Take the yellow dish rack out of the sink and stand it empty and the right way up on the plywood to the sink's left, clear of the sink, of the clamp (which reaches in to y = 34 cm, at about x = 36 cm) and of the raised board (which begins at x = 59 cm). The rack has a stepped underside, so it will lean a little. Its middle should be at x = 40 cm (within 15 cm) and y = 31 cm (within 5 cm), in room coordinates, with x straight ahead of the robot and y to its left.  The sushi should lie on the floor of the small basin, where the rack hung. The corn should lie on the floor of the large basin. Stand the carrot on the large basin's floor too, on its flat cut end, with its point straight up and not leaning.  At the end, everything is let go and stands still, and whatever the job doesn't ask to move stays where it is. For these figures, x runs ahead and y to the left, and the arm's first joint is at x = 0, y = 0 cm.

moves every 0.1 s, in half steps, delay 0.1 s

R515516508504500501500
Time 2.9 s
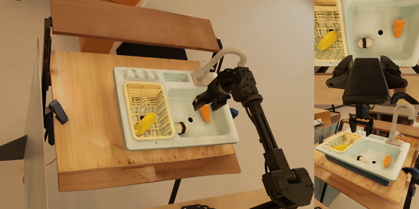C554 R601663349500600495403499477056

R532530518511500499500
R543540518514502499500
R549538518516504501500
R546534518517504502500
R545530516520504502500
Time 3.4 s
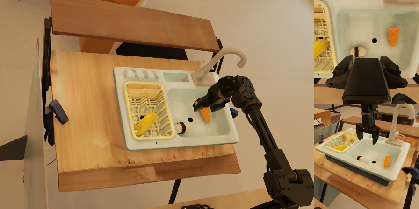C554 R609673355498599510403501477056

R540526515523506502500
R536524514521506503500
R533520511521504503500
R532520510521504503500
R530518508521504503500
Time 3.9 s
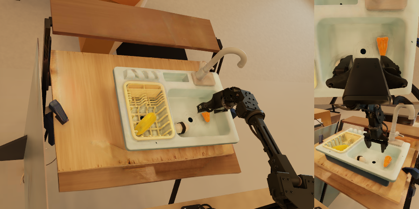C554 R615680359496596527402502479056

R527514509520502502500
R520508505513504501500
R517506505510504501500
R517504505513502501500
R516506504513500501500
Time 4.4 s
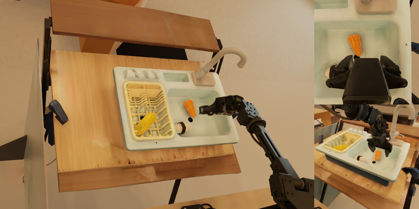C554 R619683361495592539402502481056

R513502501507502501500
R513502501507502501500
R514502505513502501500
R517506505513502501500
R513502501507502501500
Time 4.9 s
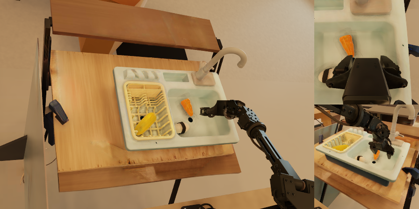C554 R621685362493588547402503481056

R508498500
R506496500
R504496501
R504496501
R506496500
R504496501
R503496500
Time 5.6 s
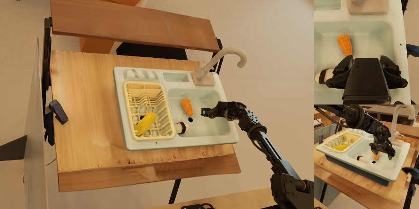C554 R622685362494588548402503482056

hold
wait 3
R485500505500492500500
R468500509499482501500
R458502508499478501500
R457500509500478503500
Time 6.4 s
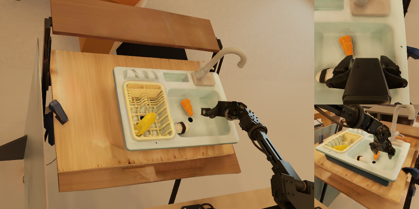C554 R620684362491586549403503476056

R465500506497482503500
R471504506496484502500
R473506505496484502500
R472506504497486503500
R478506504499490501500
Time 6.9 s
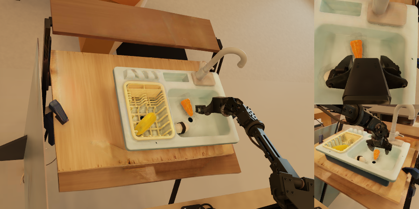C554 R614684364483586548407502464056

R478506504497488500500
R478508504497486500500
R475510504496486502500
R479508502496488502500
R485506502499492501500
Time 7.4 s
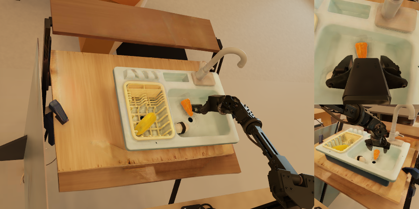C554 R611685365480586546410501457056

R489504501
R490504499
R490506499
R490506499
R494504500
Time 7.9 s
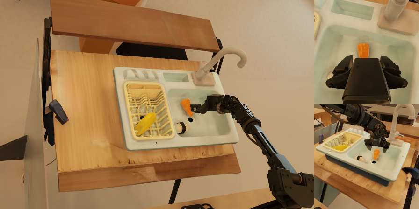C554 R610685365478586546410501456056

R496502499
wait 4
R495518509
R491532516
R488538519
R494522513
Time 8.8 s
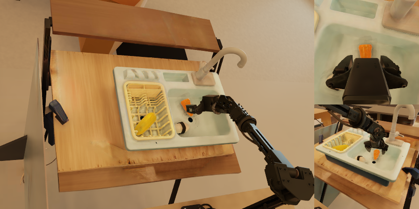C554 R608690366478587544411500455056

R495516512
R495516512
R495518512
R496514510
R498512509
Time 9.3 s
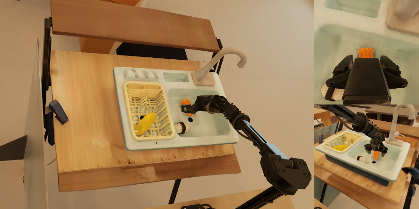C554 R607694368478587544411499455056

R496510510
R496512510
R498510509
R500506506
R502500504
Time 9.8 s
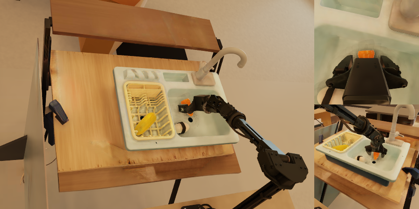C554 R606697370478587543411499455056

R502498504
R502498504
R502498504
hold
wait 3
R500498500500500500460
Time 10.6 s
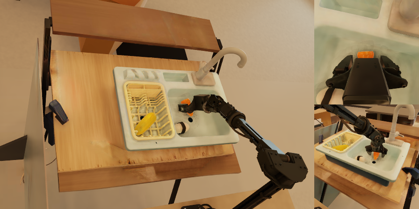C554 R607697370478587544411500455056

R500500500500500500460
R501500501500500500460
R500500500500500500469
R500500500500500500469
R500500500500500500469
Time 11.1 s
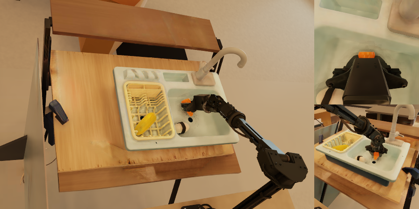C554 R607697370478587544411500455031

R507480493491496492490
R516462485484492482490
R520460483479488476490
R518466486480488474490
R508480491489494482490
R501490496498498493490
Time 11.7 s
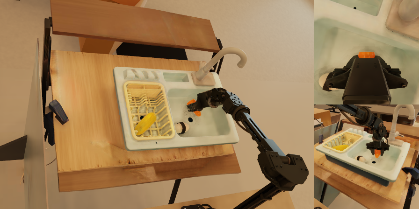C554 R610692367489595528415506448031

R500494497
R503494497
R503496497
R503496497
R501496499
hold
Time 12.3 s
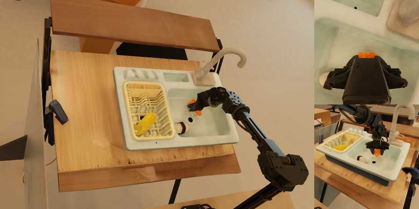C554 R610691367490595528415507448031

hold
hold
R507498493490496491490
R515496487479490478490
R516496488478488474490
R514502488476488473490
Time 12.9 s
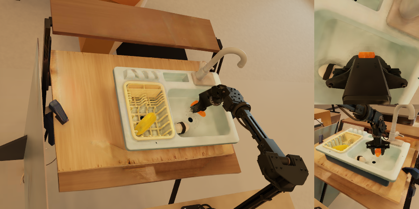C554 R613688365501598519419512442031

R514508488475488474490
R511510488475486474490
R511512488473486473490
R511510488473488473490
R509512490475488474490
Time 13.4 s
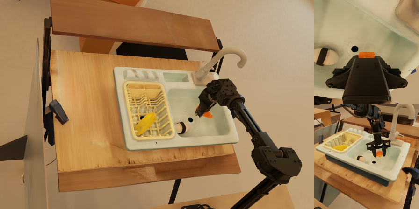C554 R617689361524597498429516431031

R511512488473486473490
R511512488473486473490
R508512488473486473490
R508514488473486473490
R509514490472486474490
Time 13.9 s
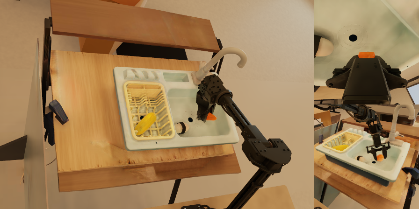C554 R621689358548586482440517422031

R507514490472484474490
R509514490472486474490
R507514490472486474490
R507516490470486473490
R507516490470486473490
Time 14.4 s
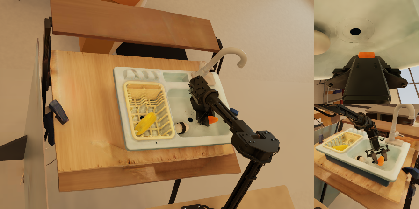C554 R624691355571564470453510412031

R505516491472486474490
R505518491470486473490
R505518491470486473490
R504522493479490484490
R504522493488496492490
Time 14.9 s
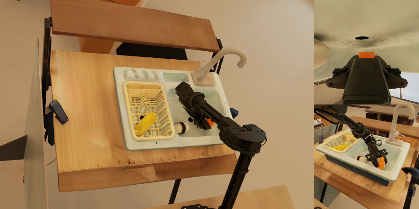C554 R626693354584545468463503407031

R505520494493498496490
R504518493493498499490
R503514494493498499490
R503510497
R501510496
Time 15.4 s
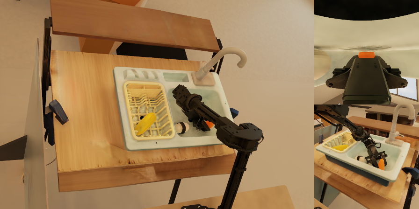C554 R626694353585542467463501407031

R501510496
R503508497
R503506497
R501504499
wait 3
R500500500500500500519
R500500500500500500519
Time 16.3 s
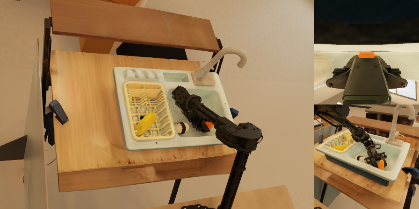C554 R626695353585541467463501407032

R500500500500500500517
hold
hold
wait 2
R467468497500496506500
R437436494498490511500
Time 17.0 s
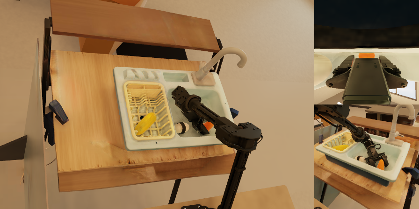C554 R626695353585541467464499407049

R416430491497480521500
R407434489500472530500
R414446487497470533500
R421454485496470531500
R429464486496472531500
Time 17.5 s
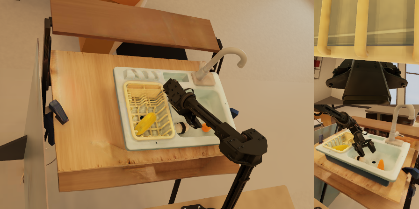C554 R608681350582555482487488402049

R431470486494472533500
R434476489494470533500
R439480490496470534500
R441484490496472534500
R444488490494472533500
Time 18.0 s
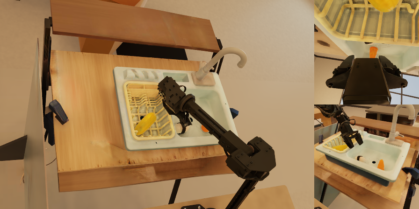C554 R594677347568573495514481403049

R449492491492472533500
R450494492492472533500
R452496494492472533500
R454500494492472533500
R457502494492472533500
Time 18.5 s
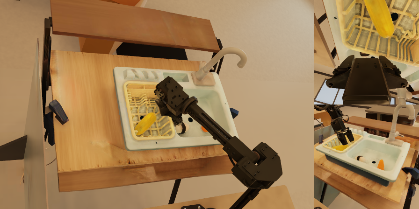C554 R583678346547588502542479412049

R460504493492474533500
R462506495490474532500
R467508494491476527500
R480504495494486519500
R484504494495488517500
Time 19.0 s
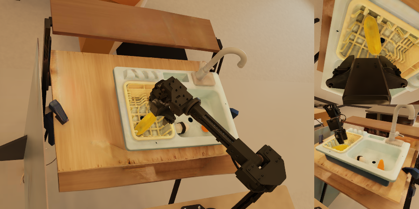C554 R574680345526596503564485424049

R484504496495486520500
R484506496494486519500
R490502499496492513500
R493502499496494513500
R490504499494490516500
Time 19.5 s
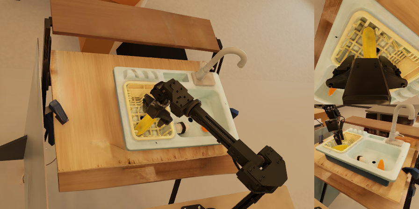C554 R570682344515599502574490434049

R490506499495488517500
R496502502496494513500
R501498501499500507500
R501496501
R500494500
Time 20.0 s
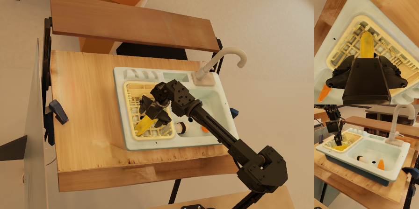C554 R569684344508600500579493439049

R501496501
R501494501
hold
hold
hold
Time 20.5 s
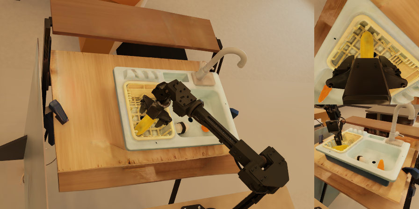C554 R569683344507600500578495438049

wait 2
R500520500
R500534500
R503540497
R501534499
R503530497
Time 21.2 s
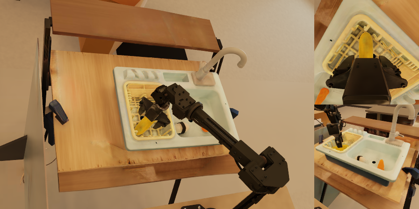C554 R569688344505600502579497438049

R503526497
R503524500
R501524499
R501524499
R501522499
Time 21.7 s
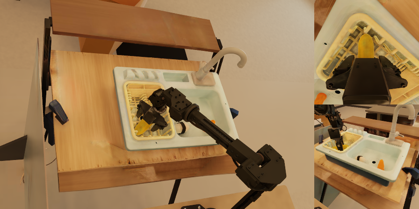C554 R569692344505600502579497438049

R501516499
R501512499
R501508499
R501506499
R500506500
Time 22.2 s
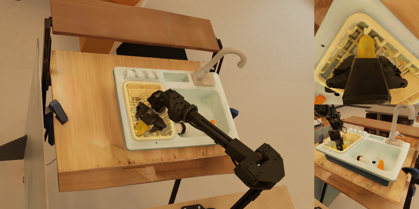C554 R569693344505600502579497438049

R500506500
R501504499
hold
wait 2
R500500500500502500460
R499502499500502500460
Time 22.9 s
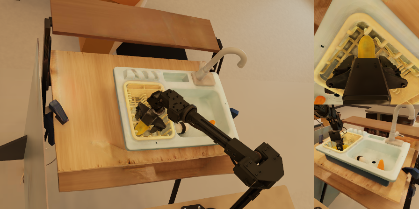C554 R569694344506600501579496438037

R500500500500500500463
R500500500500500500469
R500500500500500500470
R500500500500500500470
R499476499
R499450501
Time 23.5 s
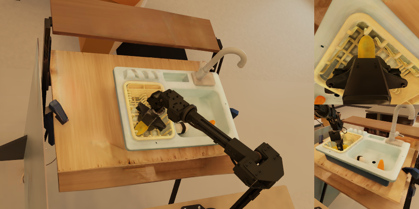C554 R569694344506600500579495438031

R515424513500512500490
R527404530506522503490
R520432526507518504490
R510468512504508504490
R501490501
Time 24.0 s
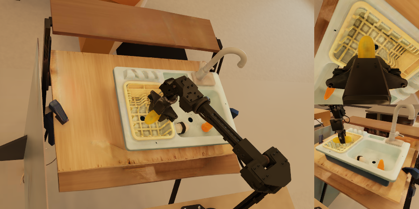C554 R573681347506600500573495432031

R500494500
R500492500
R500492500
R500494500
R500494500
R500496500
hold
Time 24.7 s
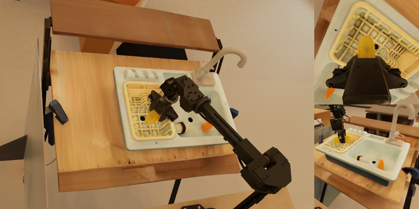C554 R573681347506600499573495431031

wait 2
R522484512500516500490
R545468525503532500490
R561472531504542501490
R565484530503542500490
R563498525501540499490
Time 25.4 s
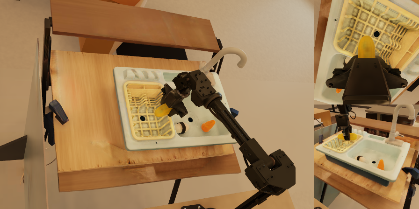C554 R582676351506600499554496416031

R561506525503542500490
R555512523503542500490
R552518520501540501490
R546524520501540501490
R543530518500540500490
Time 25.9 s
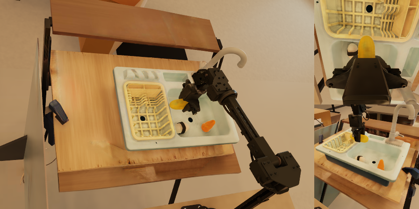C554 R595676357504600501522500403031

R536534517500540500490
R529542516499540499490
R520548513497538500490
R513550509497536500490
R506550508497538500490
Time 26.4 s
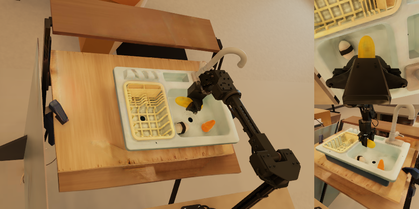C554 R601683361504600501488502401031

R500550506497538500490
R496548502497536500490
R494544500497532500490
R497532500497518500490
R497528500497514500490
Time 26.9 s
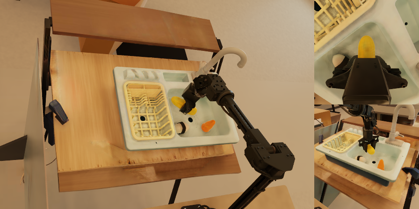C554 R600690363503600500461501408031

R496528499499518499490
R494530497499518499490
R497524497497510500490
R497522497497504500490
R496524496
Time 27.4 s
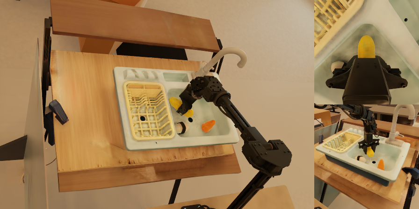C554 R600694363503600499450501413031

R494526497500504500490
R496522496
R496518496
R496512496
R496512496
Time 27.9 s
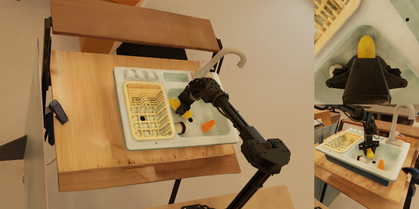C554 R600696363502600500449501414031

R496512496
R496510496
R497506497
R499506499
hold
